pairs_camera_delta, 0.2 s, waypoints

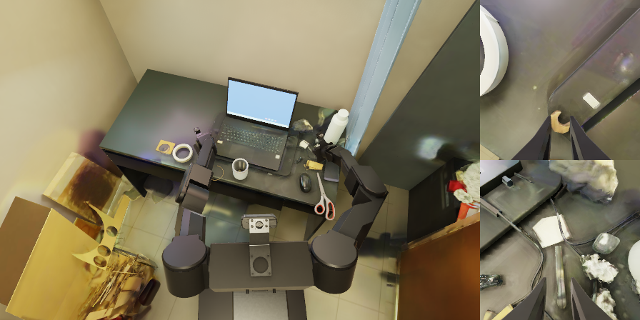R 387 -49 1454, -30 -13 94, 88 -43 22, 24. L -175 -41 1462, -8 29 95, 87 -44 21, 18. Camera 1298, -1 -48 -88

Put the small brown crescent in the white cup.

R: position x=+0 y=+0 z=+0 grip=+1 | L: position x=-5 y=-15 z=-19 rotation rx=+1.2 ry=-0.8 rz=+1.1 grip=-5
